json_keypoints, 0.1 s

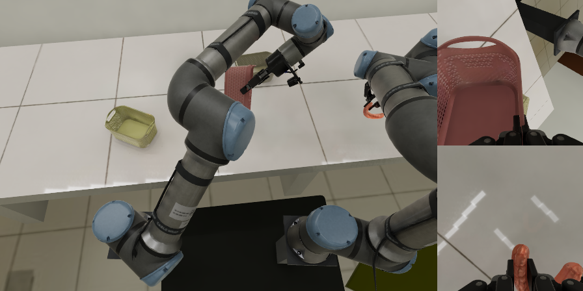R 460 -545 174, 7 9 -99, -66 -74 -12, 17. L 456 -70 252, -30 74 -60, -72 24 65, 3. Camera -160 -6 940, 49 3 -87, 3 -100 -1
{"right": {"points": [451.0, -556.5, 292.8, 472.3, -531.4, 175.9, 447.5, -559.0, 171.5]}, "left": {"points": [491.9, -159.4, 323.9, 447.8, -67.5, 259.7, 464.6, -73.0, 244.5]}}

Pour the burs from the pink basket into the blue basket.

{"right": {"points": [450.9, -556.6, 292.7, 466.4, -537.9, 174.7, 453.2, -552.6, 172.4]}, "left": {"points": [492.6, -190.8, 341.2, 439.7, -141.3, 245.0, 454.6, -150.4, 234.3]}}
